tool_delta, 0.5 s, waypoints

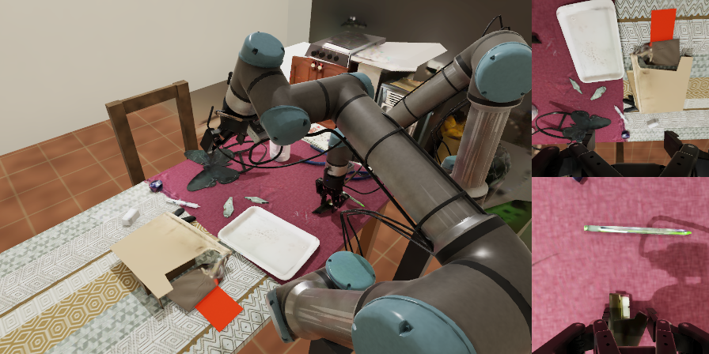R 238 857 882, -1 100 1, 65 1 -76, 48. L -103 460 678, -32 89 32, -73 -2 -68, 88. Camera 875, 0 63 78, 100 0 0

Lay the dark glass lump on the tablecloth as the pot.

R500500502500500500512
